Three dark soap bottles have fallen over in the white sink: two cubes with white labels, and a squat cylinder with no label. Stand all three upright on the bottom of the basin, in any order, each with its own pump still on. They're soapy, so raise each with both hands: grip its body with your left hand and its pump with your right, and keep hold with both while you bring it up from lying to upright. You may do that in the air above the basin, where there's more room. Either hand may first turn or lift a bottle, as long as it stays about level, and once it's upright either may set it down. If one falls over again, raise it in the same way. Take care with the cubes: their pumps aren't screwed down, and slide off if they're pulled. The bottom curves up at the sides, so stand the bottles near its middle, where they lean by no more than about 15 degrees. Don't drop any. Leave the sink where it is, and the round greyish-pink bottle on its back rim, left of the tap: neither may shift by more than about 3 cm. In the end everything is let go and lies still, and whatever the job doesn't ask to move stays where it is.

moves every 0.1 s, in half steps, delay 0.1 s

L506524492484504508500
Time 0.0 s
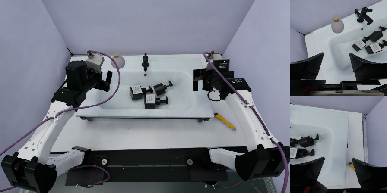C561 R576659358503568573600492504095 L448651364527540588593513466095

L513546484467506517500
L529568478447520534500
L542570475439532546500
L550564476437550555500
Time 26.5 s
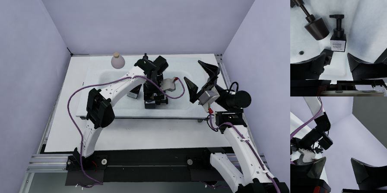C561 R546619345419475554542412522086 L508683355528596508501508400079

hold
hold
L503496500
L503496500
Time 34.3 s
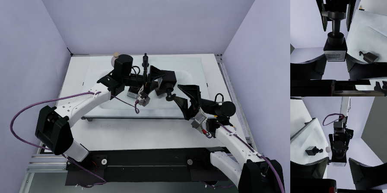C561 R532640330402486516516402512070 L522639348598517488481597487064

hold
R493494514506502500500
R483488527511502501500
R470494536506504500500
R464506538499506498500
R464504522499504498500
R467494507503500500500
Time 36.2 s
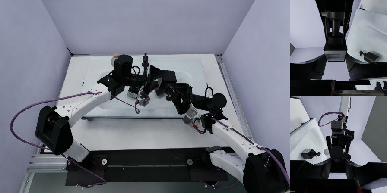C561 R523638334402485514516402511042 L522639349598517488482598488064

R499520508446500498504 L497508487453502500490
R498524510425500498500 L494506484438502500490
R494524508404500497500 L493504480419504497490
R494526505390500496490 L494502474407504495490
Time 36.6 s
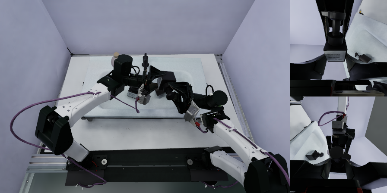C561 R523637334402488515516405527042 L522641349598516488481593470064

R493524504384502495490 L492500472403506493490
R493524504384502495504 L491498471401506491490
R491522502387502496500 L492494472404506492490
R493522504392500496500 L492492475409506491490
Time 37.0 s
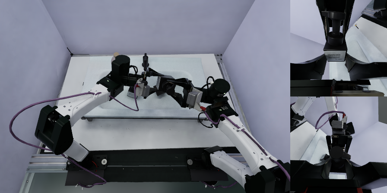C561 R522633335401496517514426565042 L520643346599508485484572432064

R492524506395500496490 L490490479411504491490
R492526506397498495490 L492490481413504489490
R491526505404496494504 L492492484417502491490
R492526506410496495500 L493492488421502490490
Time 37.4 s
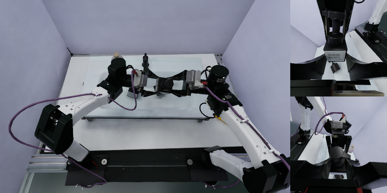C561 R520631337401504515513460591042 L519644343599499485486537408064

R494526505422496495500 L495496491433500491490
R497524505432496497490 L496498493442500494490
R496518508451496497490 L499502496456498495490
R499512511465498498504 L499506498467498499490
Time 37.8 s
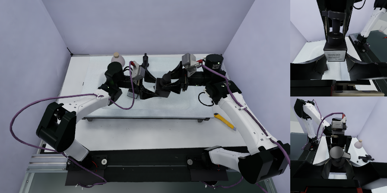C561 R519631340401510512511491599042 L517645341599493487487505401064

R501512507477498498500 L501504502480498498490
R502512506486500499500 L503504503489498499490
R505510503492500499540 L504504505493500498490
R507510502493500498540 L504504505
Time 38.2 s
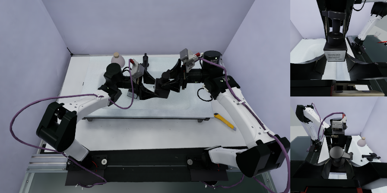C561 R518631341401512510510501599047 L517646341599492488487496401064

R510516497491498495540 L504504507
R508522488487496490514 L506504513500494497490
R511524485487496485509 L506504513500494497490
R514520483489496483500 L504510515497494500490
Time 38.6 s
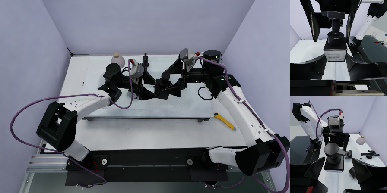C561 R520632343402515512513503599093 L516645339598491485484496401064

R514514483490494482500 L503510513496494501490
R516514482490494482500 L502508509497494503490
R516518482489494481500 L501504504
R516520479489496481500
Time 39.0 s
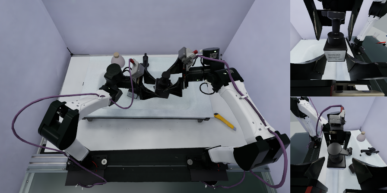C561 R521633343404524512513503599094 L517646341599490487487495401064

R516522479489496478500
R516522479489496475500
R517524480490496469500
R519530479489496465500 L499498496
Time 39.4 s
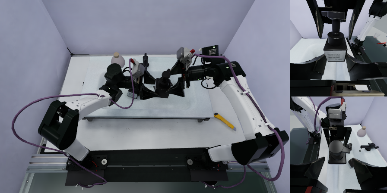C561 R524634343407535512514503599094 L517647342599491489488493401064

R516540479487496459500 L497496497
R510546478486496452500 L497494497
R495538481489494462500 L497494497
R483528486491492474500 L499494496
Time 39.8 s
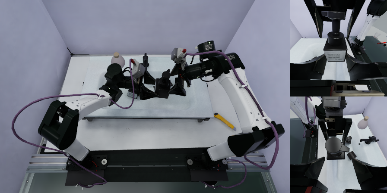C561 R526638343416553513516501599094 L517647342599492489488493401064

R484516484493492485500 L499494496
R487506485493494495500 L499494496
R492502484494494500500 L499494496
R492500481494494502500 L499494496
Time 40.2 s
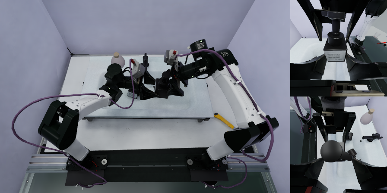C561 R525641344422561511515501599094 L517647342599492489488493401064

R492500481494494502500 L499494498
R490498482495494504500 L499494498
R490498482495494504500
R491496486495494504500
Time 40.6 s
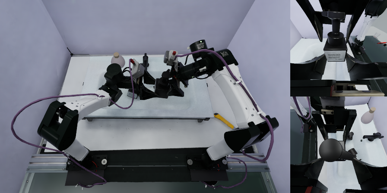C561 R525641343422562510515502599094 L517646341599492489488494401064

R493496488497496505500
R494496492
R495496497
R496498498
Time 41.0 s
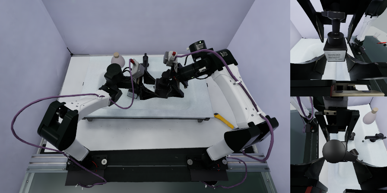C561 R524641342421561508513504599094 L517646341599492488488494401064

hold
hold
hold
hold
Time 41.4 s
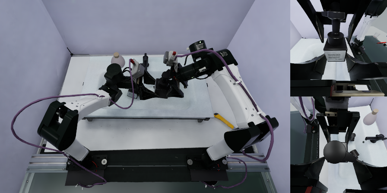C561 R524641341421560507512504599094 L517646341599492488488494401064

hold
hold
hold
hold
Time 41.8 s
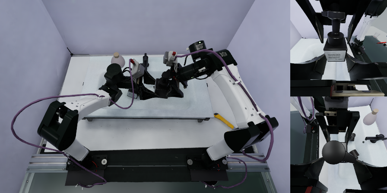C561 R524641342421560507512504599094 L517646341599492488488494401064

hold
R502498499502500499460
R502498499502500499460
R502498499499500498471
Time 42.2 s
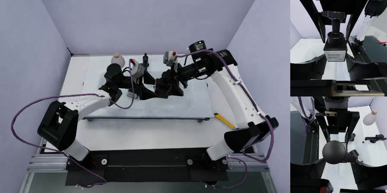C561 R524641342421560507512504599071 L517646341599492488488494401064

R501498502502500499487
R501498502502500499488
R501498502502500499488
R498492501503500500490 L499506498497502500525
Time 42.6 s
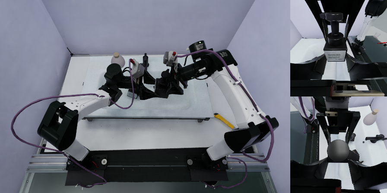C561 R524641341421560507512504599063 L517646341599492489488494401064

R495486504505498503490 L499512498494502502525
R493482504507498505490 L476516496494504502521
R490476506508496509490 L458530493488508507500
R492478506508496509490 L436540501485506510500
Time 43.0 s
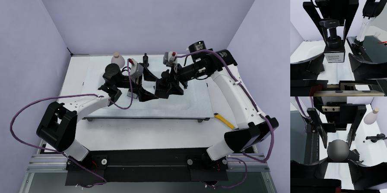C561 R524641341421561507512504599063 L516643340598489486486499401087

R492480506506498508490 L423550507482502510500
R486484530514516504490 L428560524465492514500
R482488554520532499490 L440566537447486518500
R473488577530564501490 L440572571423466523500
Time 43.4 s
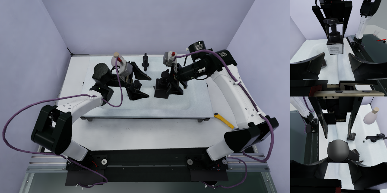C561 R523642342422562509515504599063 L505643343599490488488499401087

R473480593539592506490 L432582599403450527500
R477480587538616523490 L412576631403430527500
R483472582538634539490 L394562651415414527500
R487506571516646544490 L391554641428418524500
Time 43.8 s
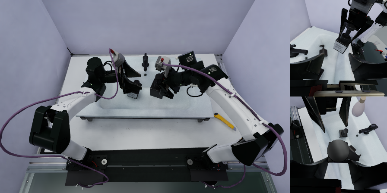C561 R519650345434565538546495589063 L494646357599497513512471405087

R486538561496654548490 L393556621436424523500
R477586556471648534490 L412548592450444516500
R470630548451642520490 L431538573462460511500
R463634565461618507490 L459544547470476507500
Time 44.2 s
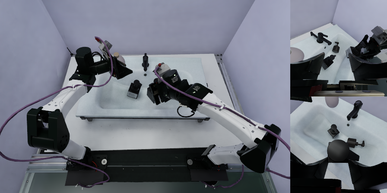C561 R515663345462568563588506547063 L480644374588508546545457422087

R461612575477596498490 L478552529473486505500
R461556593519572495490 L490564519473492505500
R459514610550556494490 L493566514473494505500
R465502602560538494490 L493564514474496503500
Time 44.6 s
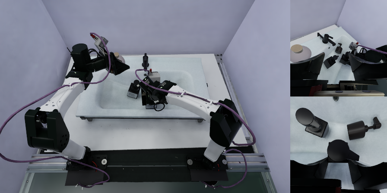C561 R509687351492582557600504508063 L477642377585509552550456425087

R469506591560528497490 L495562512474496503500
R500500500500500500490 L500500500500500500500
R500500500 L500500500500500500500
R510490484487498503490 L500480497507500499500
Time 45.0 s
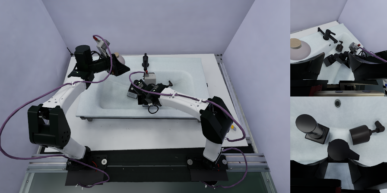C561 R505691354495578562600503505063 L477648379584515552552451430087

R509484489 L500480497507500499500
R510480494 L500480497507502499500
R509480495 L500480497507502499500
R509480495 L502480496507502499500
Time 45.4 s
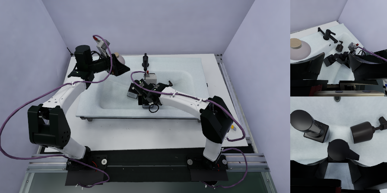C561 R505692353494580559600505504063 L476648379584515552552451430087

R509480495 L502482496507502499500
R507480496 L500482494507502499500
R507480496 L500484494506502498500
R504484499 L502484496506502498500
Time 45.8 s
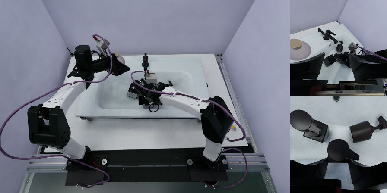C561 R506691353494581558600504504063 L476647379584515552552452430087

R501490502 L500488497
R500496503 L500494497
R498500504
R497500505
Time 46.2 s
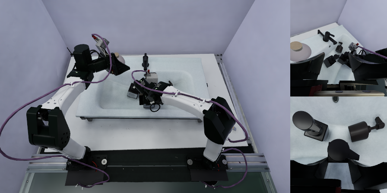C561 R507689352494581558600504504063 L477645378585512552551453428087

R498500504
R498500504 L500504500
R498500504 L500504500
R499490514509502498490 L500504500
R501478523512504495490 L500504500
R497472537523508496490 L500504500
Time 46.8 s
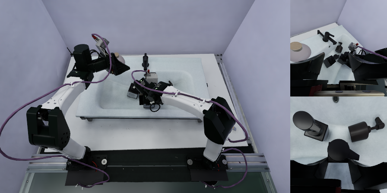C561 R507689352494581558600503505063 L477645378585512552551453428087

R491468552534512497490 L500504500
R488478560543518498490 L500504500
R484482565548520499490 L500504500
R484494565548520499490 L500504500
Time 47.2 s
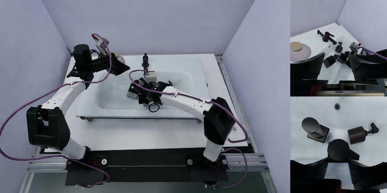C561 R506686354496577564600500506063 L477645378585512552551453428087

R489508561544522497490 L500504500
R496534551534518497490 L500504500
R498554544523516496490 L500504500
R503566531515514496490 L500504500
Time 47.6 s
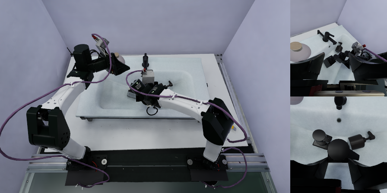C561 R503685358498567575600500503063 L477645378585512552551453428087

R508566525510514494490 L500504500
R510550521512512495490 L500504500
R510534521513512497490 L500504500
R506522523514512498490 L500504500
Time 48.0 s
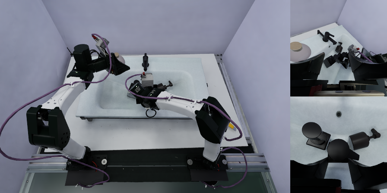C561 R503692359500567574600497502063 L477645378585512552551453428087

R505516525514512498490 L500504500
R505518525513512500490 L500504500
R507518520512512498490 L498504501
R506512516508510501490 L500504500
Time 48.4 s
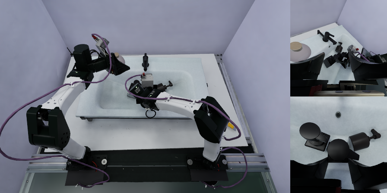C561 R503693360502565576600496501063 L477645378585512552551453428087

R505502512507508502490 L500504500
R499492508505506503490 L500504500
R500490506504504505490 L500504500
R498494501
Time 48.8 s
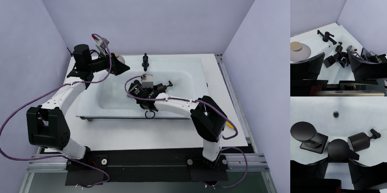C561 R504695361505563578600495497063 L477645378585512552551453428087

hold
hold
hold
R497498497497498500490
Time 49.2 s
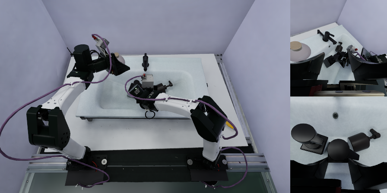C561 R504694361505562578600497497063 L477646378585512552551453428087

R496500493497496500490
R494502490496494501490
R493502488496494501490
R493502488496494501490
R493502488496494501490
R494502490496494501490
R494502490496494501490
R495502491496494501490
R495502491496496501490
R498500494
R499498496
hold
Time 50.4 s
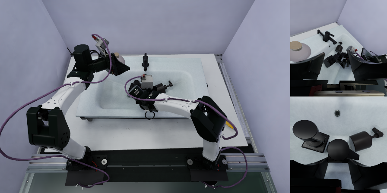C561 R503695360503563577600497498063 L477646378585512552551453428087

R502496499
R503496500
R501496502
R501494502
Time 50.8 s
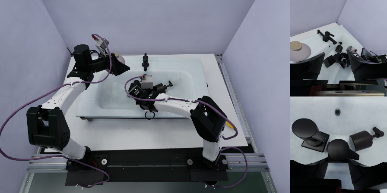C561 R503695360503564577600497499063 L477646378585512552551453428087

R501494502
R501496502
R501494502
R500498500
R500502500
R503508497499498498490
R503512495
R502510496499498498530
